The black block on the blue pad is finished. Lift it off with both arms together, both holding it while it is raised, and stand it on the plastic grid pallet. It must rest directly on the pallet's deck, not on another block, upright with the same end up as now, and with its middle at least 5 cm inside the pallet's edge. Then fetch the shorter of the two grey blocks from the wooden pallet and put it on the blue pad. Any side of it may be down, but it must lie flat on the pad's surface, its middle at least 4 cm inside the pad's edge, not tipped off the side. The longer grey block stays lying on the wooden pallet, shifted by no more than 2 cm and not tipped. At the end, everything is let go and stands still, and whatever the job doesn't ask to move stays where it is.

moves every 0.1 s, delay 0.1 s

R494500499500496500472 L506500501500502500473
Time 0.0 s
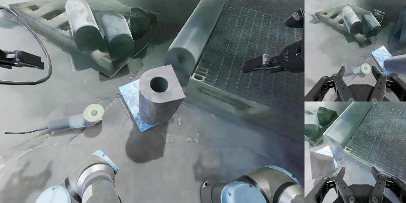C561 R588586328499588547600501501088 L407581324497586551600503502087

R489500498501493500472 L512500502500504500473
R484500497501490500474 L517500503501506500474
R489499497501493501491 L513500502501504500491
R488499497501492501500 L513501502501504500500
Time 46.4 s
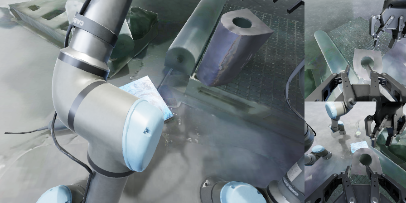C561 R599555364443581483467497594058 L572554382552582526541503409058

R501501499 L499503501
L499503501
L500503501
L500502501
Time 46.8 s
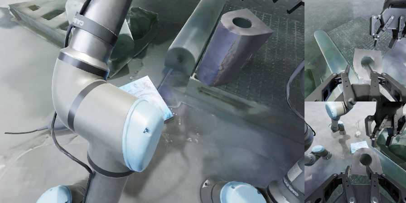C561 R599555364443581483467497594058 L572554382552582526541503409058

L500502501
L499502500
L499503500
L499503500
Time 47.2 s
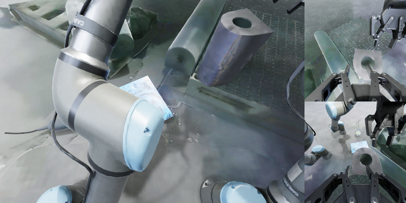C561 R599555364443581483467497594058 L572554382551582526541503409058

L500501501
L499500500
L499500500
L499503500
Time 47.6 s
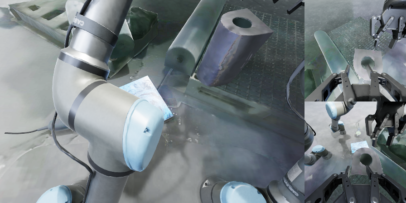C561 R599555364444581483467497594058 L572555382551582526541503409058

hold
L500502501
hold
hold
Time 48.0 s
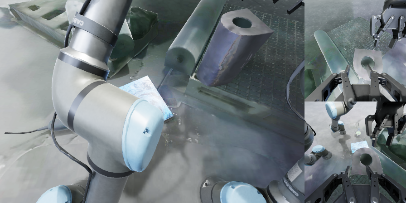C561 R599555364444581483467497594058 L572554382552582526541503409058

L499503500
L499503500
L499502500
hold
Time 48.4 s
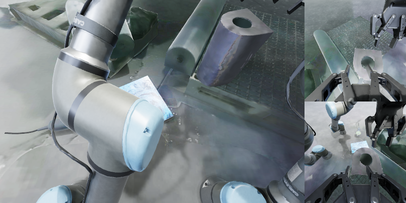C561 R599555364444581483467497594058 L572555382551582526541503409058

hold
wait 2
L499501502
L497503507500498500500
L494507515501497500500
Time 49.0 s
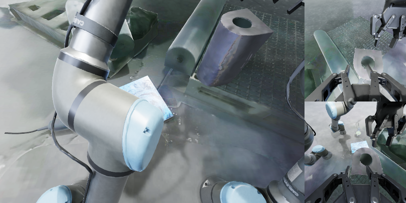C561 R599555364444581483467497594058 L571554382551582526542503409058

L491513523502494500500
L487518530503493501500
L482519535504490500500
L477521540505489500500
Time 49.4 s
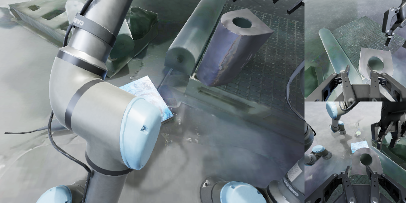C561 R599555364444581483467497594058 L567560392549581533549506413058

L472526544505487500500
L468528545506486500500
L463531546506485499500
L458534545507484499500
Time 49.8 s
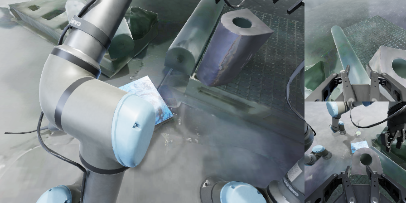C561 R599555364444581483467497594058 L557570409543578546563511423058

L453535543507483498500
L448538539507481498500
L443539534508481498500
L439540529509480498500
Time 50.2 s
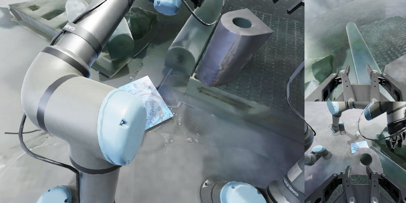C561 R599555364444581483467497594058 L540583424532572561579515440058

L435540522509480497500
L433538515509480496500
L431537507509480496500
L430536500510480496500
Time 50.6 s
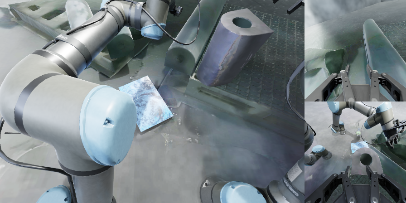C561 R599555364444581483467497594058 L517598432518563575591517463058

L430534493510480496500
L431532485510481496500
L433529479510481495500
L435527473510482495500
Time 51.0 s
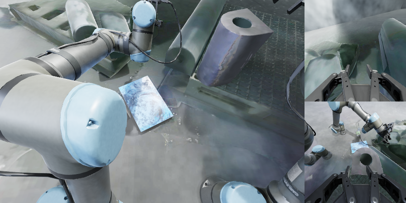C561 R599555364444581483467497594058 L492610428502553585598515489058

L438524469510483495500
L442521465509484496500
L447517463509485496500
L452514462509487496500
